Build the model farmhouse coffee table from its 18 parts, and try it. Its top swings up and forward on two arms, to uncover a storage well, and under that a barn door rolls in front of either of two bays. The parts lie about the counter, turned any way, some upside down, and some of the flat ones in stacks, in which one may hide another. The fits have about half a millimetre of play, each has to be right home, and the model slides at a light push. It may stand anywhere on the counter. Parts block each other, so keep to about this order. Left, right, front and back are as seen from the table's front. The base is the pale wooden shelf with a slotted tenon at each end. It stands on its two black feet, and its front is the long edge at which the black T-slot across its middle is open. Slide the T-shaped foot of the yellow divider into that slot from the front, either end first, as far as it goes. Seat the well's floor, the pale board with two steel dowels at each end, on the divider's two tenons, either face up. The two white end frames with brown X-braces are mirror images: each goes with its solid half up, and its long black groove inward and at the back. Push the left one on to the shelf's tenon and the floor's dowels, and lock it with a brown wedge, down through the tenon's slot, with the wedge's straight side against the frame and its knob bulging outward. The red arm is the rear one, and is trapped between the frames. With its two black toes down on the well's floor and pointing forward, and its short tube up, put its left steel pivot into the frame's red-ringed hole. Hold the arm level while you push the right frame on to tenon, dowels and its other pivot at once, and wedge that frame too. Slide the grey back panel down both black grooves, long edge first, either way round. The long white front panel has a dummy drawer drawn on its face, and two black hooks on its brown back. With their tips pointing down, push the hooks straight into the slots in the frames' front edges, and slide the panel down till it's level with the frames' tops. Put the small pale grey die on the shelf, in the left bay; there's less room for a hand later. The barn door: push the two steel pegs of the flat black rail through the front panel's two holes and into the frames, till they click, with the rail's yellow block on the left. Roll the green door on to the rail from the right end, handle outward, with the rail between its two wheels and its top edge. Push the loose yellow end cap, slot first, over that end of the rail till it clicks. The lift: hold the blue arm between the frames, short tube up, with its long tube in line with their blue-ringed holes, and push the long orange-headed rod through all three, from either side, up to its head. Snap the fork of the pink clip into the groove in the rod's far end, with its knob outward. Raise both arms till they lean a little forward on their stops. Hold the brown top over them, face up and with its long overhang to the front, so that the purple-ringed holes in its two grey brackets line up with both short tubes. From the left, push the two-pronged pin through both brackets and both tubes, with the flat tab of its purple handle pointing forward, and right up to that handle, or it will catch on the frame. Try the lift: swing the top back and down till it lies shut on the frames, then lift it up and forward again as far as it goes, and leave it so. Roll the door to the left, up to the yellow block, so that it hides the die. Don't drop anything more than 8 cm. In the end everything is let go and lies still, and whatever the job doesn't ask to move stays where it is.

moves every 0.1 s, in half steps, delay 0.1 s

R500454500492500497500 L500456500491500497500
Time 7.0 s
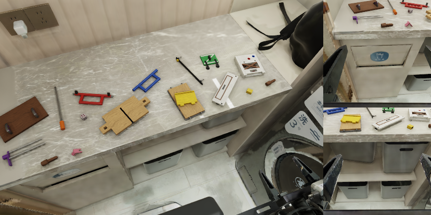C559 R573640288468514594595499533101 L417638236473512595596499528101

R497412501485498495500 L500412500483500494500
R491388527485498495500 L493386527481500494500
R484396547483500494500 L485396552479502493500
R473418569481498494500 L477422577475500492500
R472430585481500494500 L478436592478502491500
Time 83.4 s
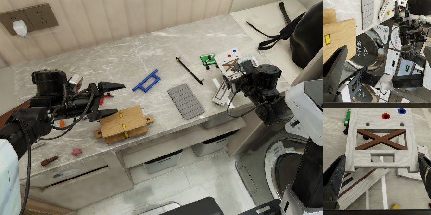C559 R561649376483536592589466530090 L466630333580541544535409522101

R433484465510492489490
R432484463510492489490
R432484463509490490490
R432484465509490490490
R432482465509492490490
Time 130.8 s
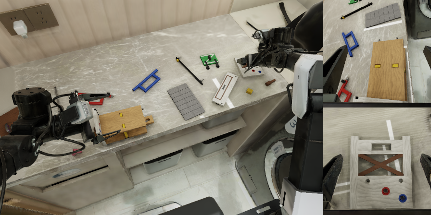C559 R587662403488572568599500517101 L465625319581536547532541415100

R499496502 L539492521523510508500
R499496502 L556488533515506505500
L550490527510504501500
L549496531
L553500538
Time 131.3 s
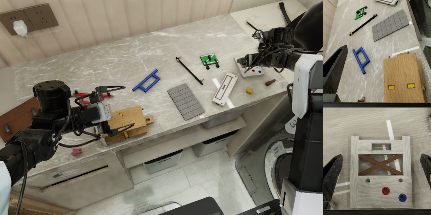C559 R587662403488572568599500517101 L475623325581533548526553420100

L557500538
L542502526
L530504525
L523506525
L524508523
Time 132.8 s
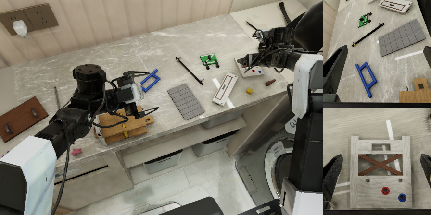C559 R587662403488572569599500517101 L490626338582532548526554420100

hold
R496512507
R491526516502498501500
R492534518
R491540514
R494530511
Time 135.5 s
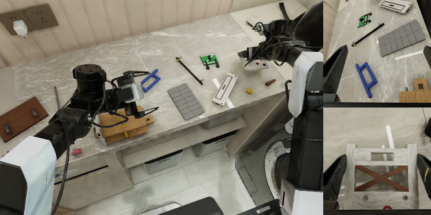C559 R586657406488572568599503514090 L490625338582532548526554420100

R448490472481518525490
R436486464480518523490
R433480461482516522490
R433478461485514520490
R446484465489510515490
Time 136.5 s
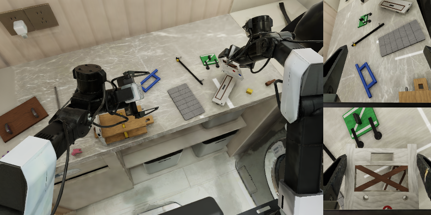C559 R558651389476583551590539481090 L490625338582532548526554420100

R435486455489510515490
R434484457489510515490
R434484457489508515490
R432484457489508515490
R457490471493504508490
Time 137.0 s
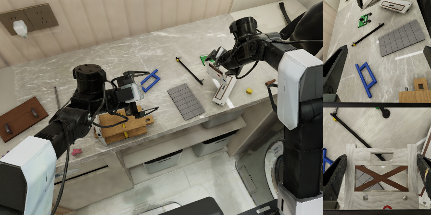C559 R543648379469584545581548466090 L490625338582532548526554420100

R457490471493504508490
R447490464489510513490
R435486455489508515490
R431484454489508515490
R435484455487510515490
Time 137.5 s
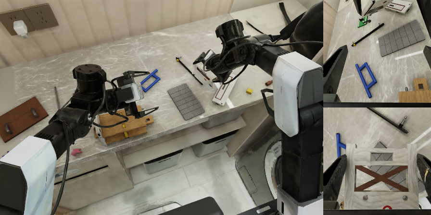C559 R531645371463584541572553455090 L490625338582532548526554420100

R435484455487508515490
R435484455488508517490
R432482457488510517490
R434482457488510517490
R434484457487512519490
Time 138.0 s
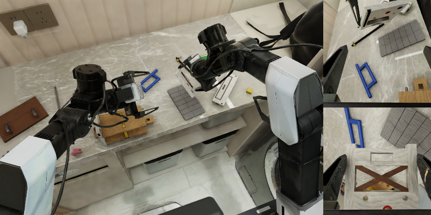C559 R515642360456583534558556441090 L490625338582532548526554420100

R438482458487512519490
R445486463489508515490
R453488470491508516490
R459490476491510516490
R467490479491508514490
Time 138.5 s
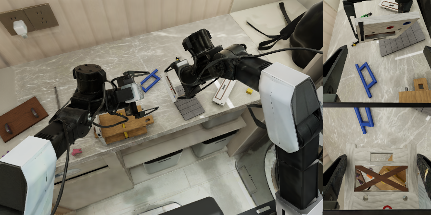C559 R503639352447579531542556429090 L490625338582532548526554420100

R473492480492506510490
R481494487496504507490
R483494488496504507490
R482494490494506511490
R483494488494506511490
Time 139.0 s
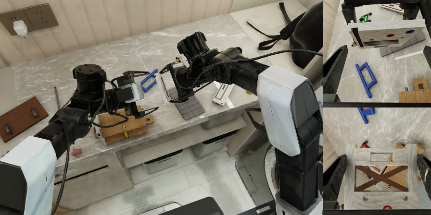C559 R499638350443577529534554423090 L490625338582532548526554420100

R485494489494506511490
R483494488494506511490
R484494491495504509490
R490496492
R495496496
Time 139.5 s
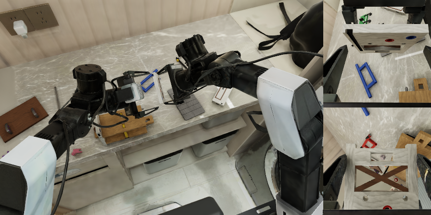C559 R496638348439574529526553419090 L490625338582532548526554420100

R497496497
R495496496
R494496498
R496496499
R497498497
R497498497
R496498499
R496498499
R496498499
R496498499
R496498499
R496498499 L508504507
R497498497 L515508511
R496498499 L520510511
R496498499 L518512508
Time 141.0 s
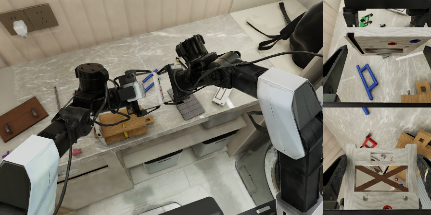C559 R496638348439574529526553419090 L492626340582532548526554420100

R497498497 L511506506
R497498497 L509506505
R496498499 L510506508
R496498499 L515508507
R497498497 L515508507
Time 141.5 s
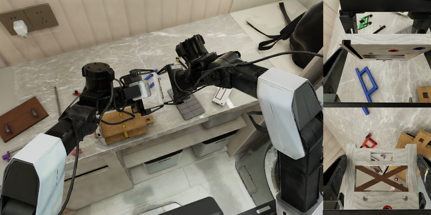C559 R496638348439574529526553419090 L495627342582532548526554420100

R497498497 L509506503
L504504501
L500502500498502499460
L500500500498502499460
R496498499 L499502502500500500460
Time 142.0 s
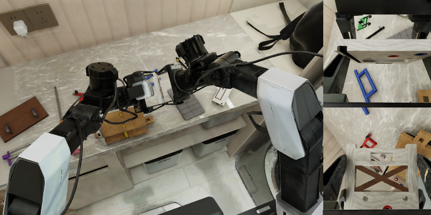C559 R496638348439574529526553419090 L496628342582533547525553419090

L499502502500500500460
L499502502500500500460
hold
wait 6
R499498497500500500514
R497498497500500500511
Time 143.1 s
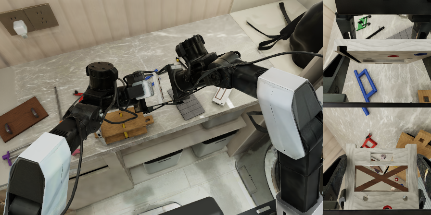C559 R496638348439574529526553419091 L496628342582533547525553419090

R498500499500500500509
R507502504 L498496499
R510504508 L499494497
R510504508 L501494498
R529486501 L503486499
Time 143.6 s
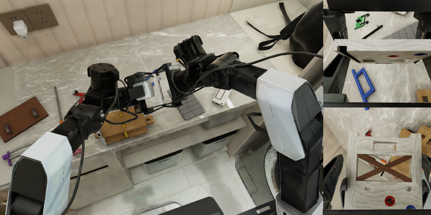C559 R494637347438573528527553420099 L496630342582534547525552419090

R546468494 L503482499504498499490
R548464495510494495500 L503484499
R538474500521486492500 L503488497
R530492499524482491500 L503494497
R530498499526480492500 L503494497
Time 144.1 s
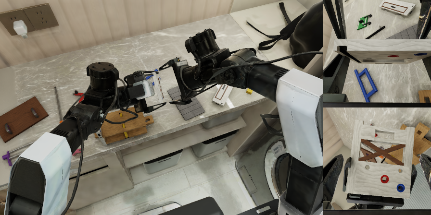C559 R500629344436571531537563431099 L496628342581533548526554420090

R532500500526480492500 L503494499
R532498500528480492500 L503494499
R532500500528482492500 L503496497
R534504501526482492500 L503496497
R534504501526480492500 L503494499
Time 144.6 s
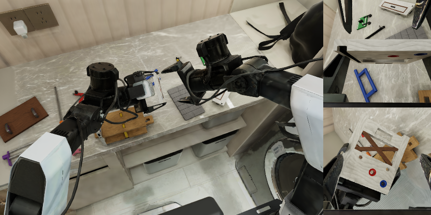C559 R504628342433566535553575460099 L496628342581533548526554420090

R534506501528480490500 L503494499
R534506499528480490500 L503496499
R535506497526480492500 L503496497
R536508499526482492500 L503496497
R535510501526482492500 L503494499
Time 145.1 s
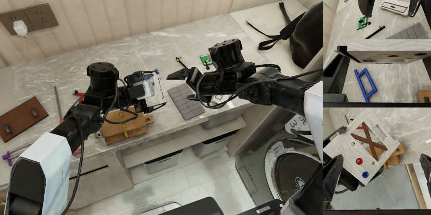C559 R510627341429560536563577495099 L496628342581533548526554420090

R534510501523482493500 L503494499
R531508502519486494500 L503496497
R529508501516490495500 L503496499
R527506502516490495500 L503494499
R527508501517490493500 L503496499
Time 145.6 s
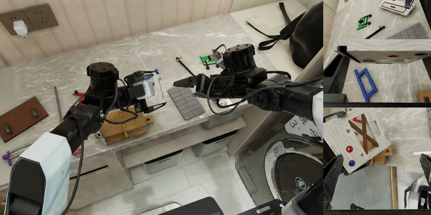C559 R514628339425556535565573522099 L496628342581533548526554420090

R527508502517490493500 L503496497
R520506502510496495500 L503496497
R515506505 L503496499
R511506506 L503494499
R511506506 L503496497
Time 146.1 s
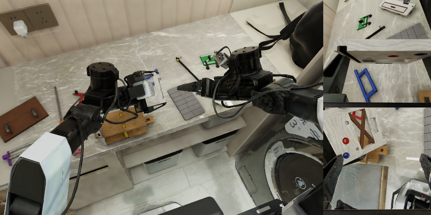C559 R516628339424554535565569532100 L496628342581533548526554420090

R511506506 L503496497
R511506506 L503496499
R511506506 L501494498
R511506506 L501496498
R509506503 L503496499
R506504502 L503494499
R504502501 L501496498
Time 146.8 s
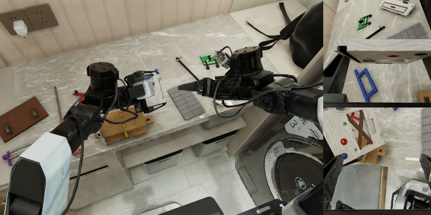C559 R517628339424555536565569531100 L496628342581533548526554420090

L501496498
L501496498
L503496499
L503496499
L501496498
L501496498
R507500498511488497500 L501496498
R516500495523478495500 L501496498
R521500494527478494500 L501496498
R521498494529478495500 L501496498
R503500499529476495500 L501496498
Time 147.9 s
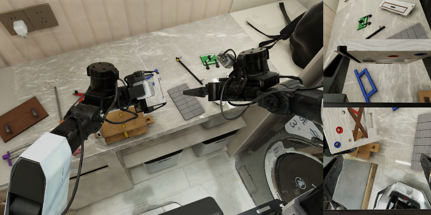C559 R521629338422552534562557554100 L496628342581533548526554420090

R486502504527476494500 L503496499
R477502505527474496500 L503494499
R477504507527474496500 L501496498
R475502506529474495500 L501496498
R475502506529474495500 L503496499
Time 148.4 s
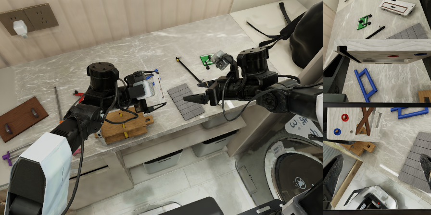C559 R518629339418549529549536579100 L496628342581533548526554420090

R475502506527474494500 L501496498
R475504506527476494500 L501496498
R475504505527476494500 L503496499
R476506503525474494500 L501496498
R475504505525474495500 L501496498
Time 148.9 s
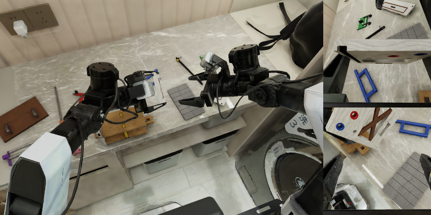C559 R513629341415547523531509595100 L496628342581533548526554420090

R475504505527474496500 L503496499
R475504505527474494500 L503496499
R475504505525474494500 L501496498
R475504505527474494500 L501496498
R475504505527476494500 L503496497
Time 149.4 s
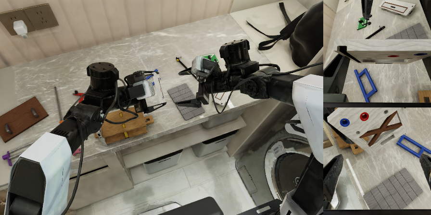C559 R508630343413548516508482598100 L496628342581533548526554420090

R475504505525476494500 L503496499
R475504505525474494500 L501496498
R477504505525476495500 L501496498
R480504504520478496500 L503496499
R483504501516484497500 L503496499
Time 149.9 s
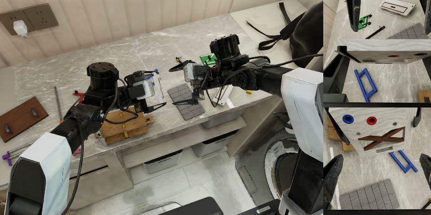C559 R504630344414550510486459590100 L496628342581533548526554420090

R482502503516484497500 L501496498
R481502500518482496500 L501496498
R482504503516484497500 L503496499
R487504500507490498500 L501496498
R494504500 L501496498
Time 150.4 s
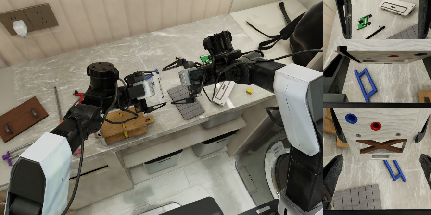C559 R501631345414551506475448582100 L496628342581533548526554420090

R494502498 L501496498
R494502498 L501496498
R495502496 L503496499
R495502496 L503496499
R497504497 L501496498
R497504497 L501496498
R496502499 L503496499
R496502499 L503496499
R497504497 L501496496
R497502497 L501496496
R496502499 L503496499
R496502499 L503494499
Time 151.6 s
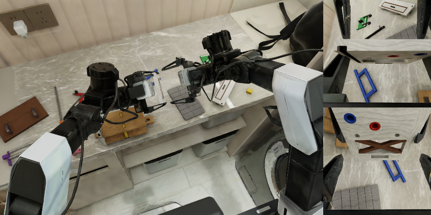C559 R501631345414551506474448581100 L496628342581533548526553420090

R496502499 L503494499
R485510499 L503496499
R477516501 L503496499
R475518500 L501496498
R479516501 L501496498
R487510502 L503494499
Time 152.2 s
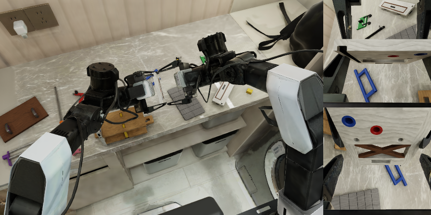C559 R497633345414551505474448581100 L496628342581533548526553420090

R485508499 L503494499
R483506501 L503496499
R481508500 L503496499
R481510500 L503496499
R485508499 L503496499
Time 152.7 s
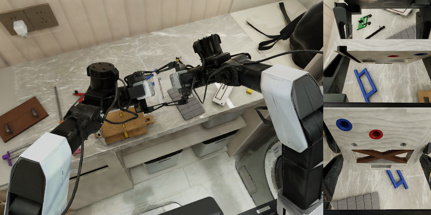C559 R495635346414551505474448581100 L496628342581533548526553420090

R490504499 L501496498
R494502500 L503496499
R494502498500500500460 L501496498
R494502498500500500460 L501496498
R494500498500500500460 L501496498
